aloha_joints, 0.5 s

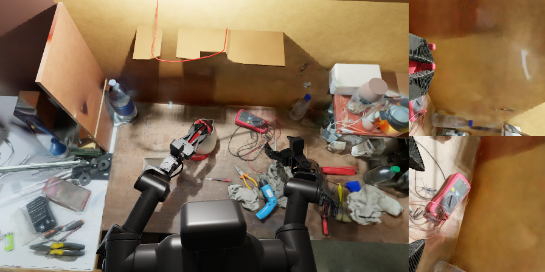R joints 7 -7 -19 -116 10 46 41, 486 -333 182, 79 22 -57, 26 -96 -1, 95. L joints -4 20 -27 -102 15 10 -10, 527 -12 256, 76 -63 -13, -64 -77 1, 11. Camera 39 19 1462, 34 -2 -94, -4 -100 1
[-0.068, 0.342, -0.469, -1.789, 0.268, 0.174, -0.181, 0.11, 0.125, -0.125, -0.324, -2.032, 0.183, 0.807, 0.715, 1.00]

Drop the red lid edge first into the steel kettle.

[-0.079, 0.354, -0.490, -1.749, 0.276, 0.138, -0.175, 0.00, 0.125, -0.125, -0.324, -2.032, 0.183, 0.807, 0.715, 1.00]
